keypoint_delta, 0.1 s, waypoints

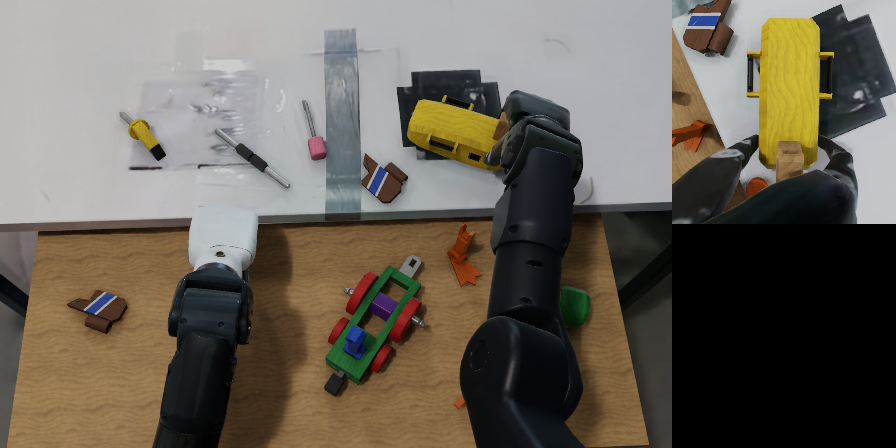R 216 859 521, -24 97 9, 35 0 94, 55, tips 0 93 172, 1 165 187, -13 98 116, -31 103 119, -51 105 116. L -121 901 371, 22 96 16, 5 -17 98, 26, tips 36 92 174, 37 137 184, 37 94 119, 53 96 115, 70 102 112. Camera 905, 0 91 42, 100 0 0

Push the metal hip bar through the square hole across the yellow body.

R500500500515500541484500459i500500500 L530482526462502515445508504t500501499i500500500l500500500
